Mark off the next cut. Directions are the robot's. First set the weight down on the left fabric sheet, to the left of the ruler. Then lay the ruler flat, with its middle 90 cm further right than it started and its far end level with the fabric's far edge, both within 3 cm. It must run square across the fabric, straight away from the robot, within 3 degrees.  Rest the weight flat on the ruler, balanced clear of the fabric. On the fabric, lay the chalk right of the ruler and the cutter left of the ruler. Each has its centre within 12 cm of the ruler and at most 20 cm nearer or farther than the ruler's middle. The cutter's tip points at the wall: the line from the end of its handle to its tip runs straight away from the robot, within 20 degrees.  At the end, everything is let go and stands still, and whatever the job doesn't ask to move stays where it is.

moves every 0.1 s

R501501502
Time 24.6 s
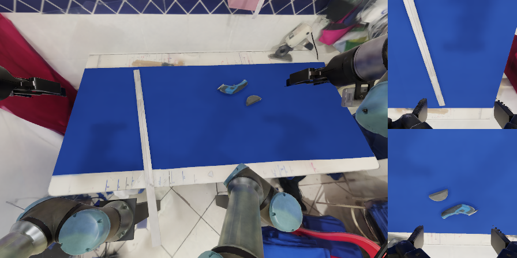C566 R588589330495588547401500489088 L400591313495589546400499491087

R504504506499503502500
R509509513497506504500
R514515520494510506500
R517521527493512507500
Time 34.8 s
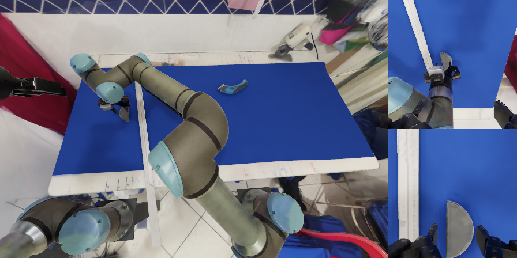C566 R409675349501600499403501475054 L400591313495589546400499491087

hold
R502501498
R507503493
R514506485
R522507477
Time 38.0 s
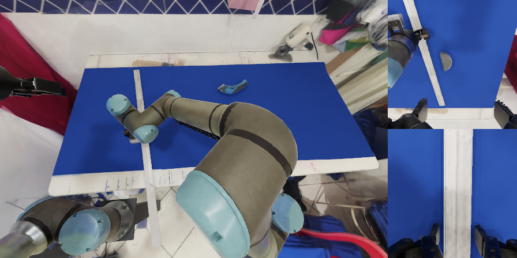C566 R440689317500600499403500476049 L400591313495589546400499491087

R500504500
R500503500
R500504500
R501503500
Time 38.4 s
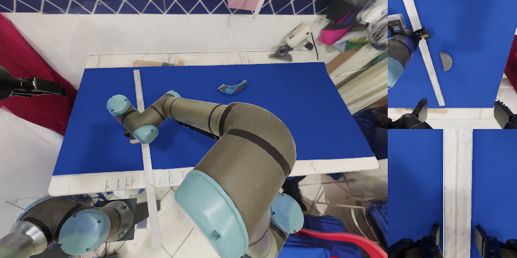C566 R440690317500600499403500476049 L400591313495589546400499491087

R501504500
R501503500
R500503500
R500504500
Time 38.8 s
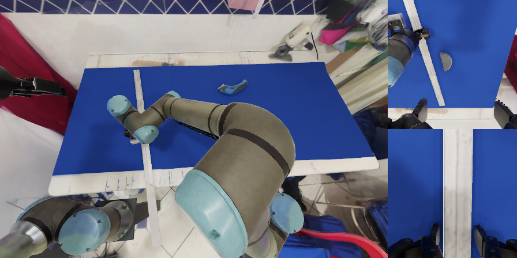C566 R440690317500600499403500476049 L400591313495589546400499491087

R500504500
R500504500
R501503500
R501503500
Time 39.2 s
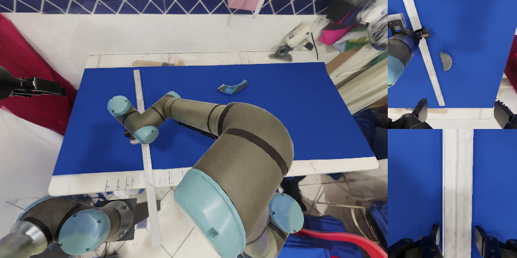C566 R440691317500600499403500476049 L400591313495589546400499491087

R501503500
R500500500
hold
R500499500
hold
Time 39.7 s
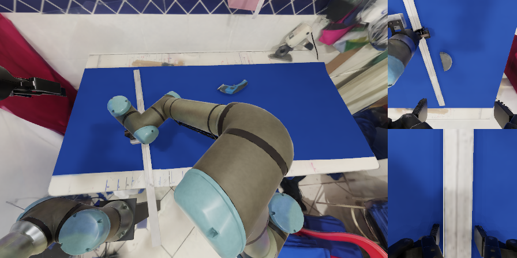C566 R440691317501600499403500476049 L400591313495589546400499491087

hold
R500498500
R500497500
R500498500500500500460
R500498501500500500460
R499499501500500500460
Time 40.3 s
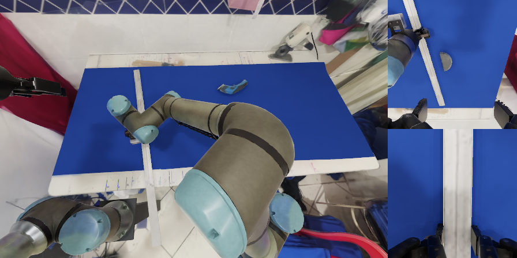C566 R440690317501600499403500476038 L400591313495589546400499491087

R500499501500500500462
R500500500500500501462
R500500500500500500462
R500494500
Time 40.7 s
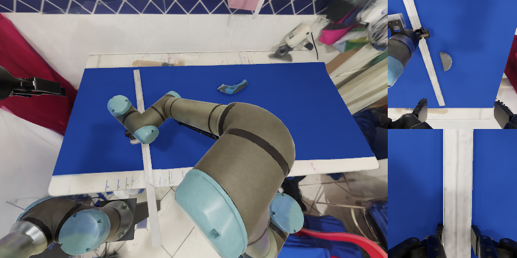C566 R440690317500600499403500476038 L400591313495589546400499491087

R500487501
R500475499
R499464500
R500465506501492501490
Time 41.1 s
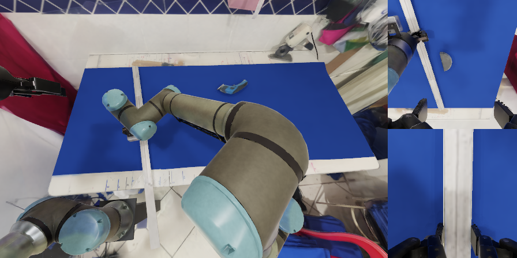C566 R440681317501600499403501475038 L400591313495589546400499491087

R501473512500484501490
R503479517500478500490
R503478518500478500490
R503477518501478500490
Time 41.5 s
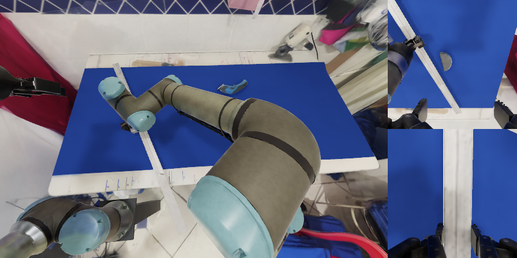C566 R440672323501600499413500451038 L400591313495589546400499491087

R503477518500479500490
R503478518500479500490
R503478518500479500490
R501486511500486501490
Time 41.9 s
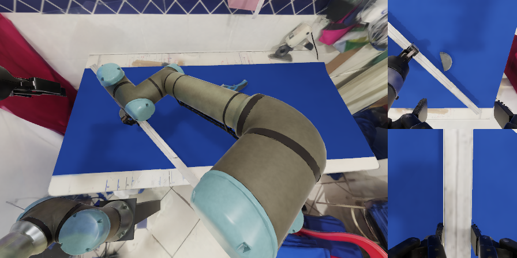C566 R441665329501600500429501430038 L400591313495589546400499491087

R500493505500494501490
hold
hold
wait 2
R505500504
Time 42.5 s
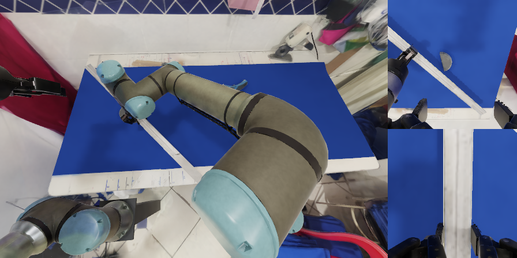C566 R442664330500600500431500428038 L400591313495589546400499491087

R517500515500501500490
R536500531
R557500546500503500490
R577500555500503500490
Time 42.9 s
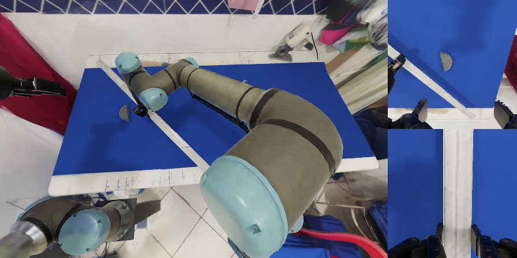C566 R456664342500600500429500430038 L400591313495589546400499491087

R596500560500504500490
R612500559500504500490
R626501555500504500490
R636502545500504500490
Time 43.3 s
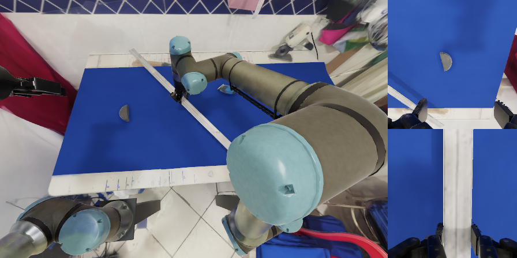C566 R498664363500600499426500433038 L400591313495589546400499491087

R642503533500505500490
R645504519500505500490
R644505505500505500490
R638506491500505500490
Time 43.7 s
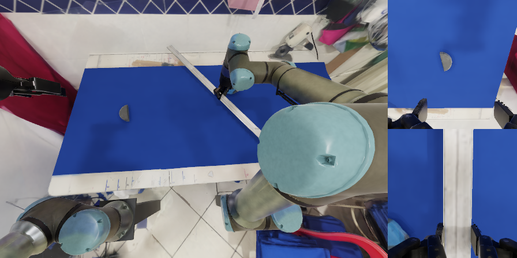C566 R550666370500600499422500438038 L400591313495589546400499491087

R628506479500505500490
R616507470500505500490
R602507463500504500490
R587507461500504500490
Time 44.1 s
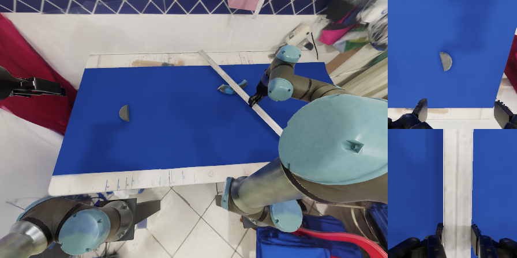C566 R592668359500600499418500443038 L400591313495589546400499491087

R571506462
R555506467500503500490
R538505474
R523503483
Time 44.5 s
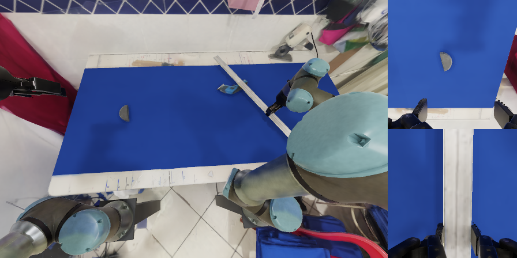C566 R611670348500600499416500445038 L400591313495589546400499491087

R509501492
R502500498
hold
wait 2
R514504502500504500490
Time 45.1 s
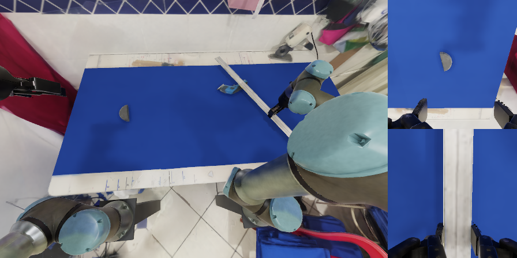C566 R613670347500600499416500446038 L400591313495589546400499491087

R551513502500515500490
R598525498500528500490
R626535487500535500490
R622537477500533500490
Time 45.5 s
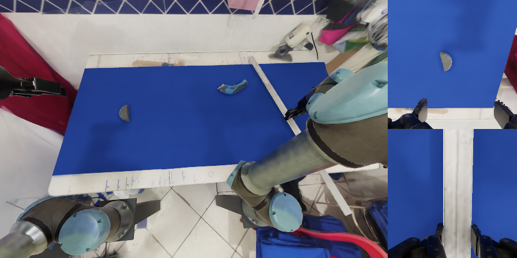C566 R647679345500600500403500476038 L400591313495589546400499491087

R587528477500524500490
R541514487500512500490
R510503497500503500490
hold
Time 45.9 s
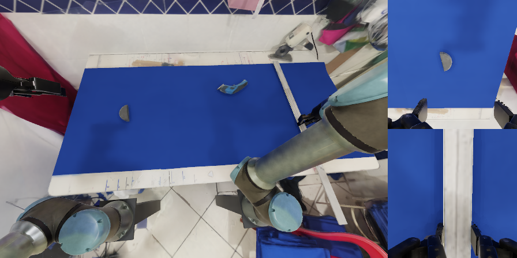C566 R663684341500600500400500491038 L400591313495589546400499491087

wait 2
R500506500
R500512500
R500514500
R500511499
R500507499
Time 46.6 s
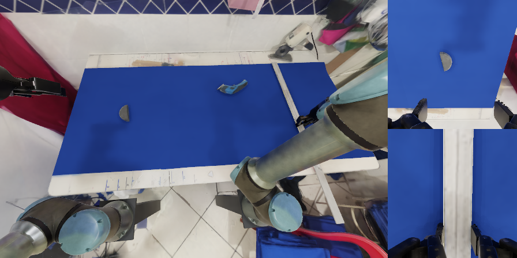C566 R663688341500600500400500491038 L400591313495589546400499491087

R499505499
R500503500
R500502499499500500520
R500502500500500500520
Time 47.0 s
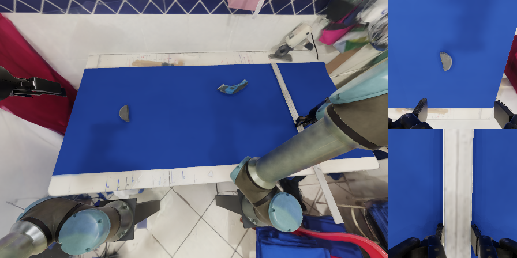C566 R663689341500600499400500491042 L400591313495589546400499491087

R500501500500500500520
R499501500500500500513
R500492499
R500483499
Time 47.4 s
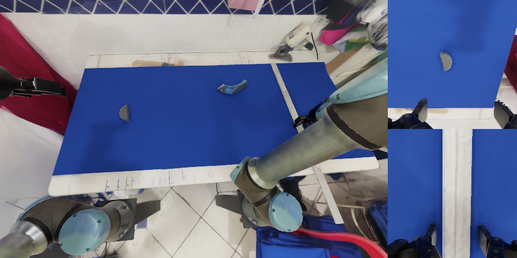C566 R663688341500600499400500491058 L400591313495589546400499491087

R494467511500500500516
R487458521500500500516
R483451530500500500514
R483451529
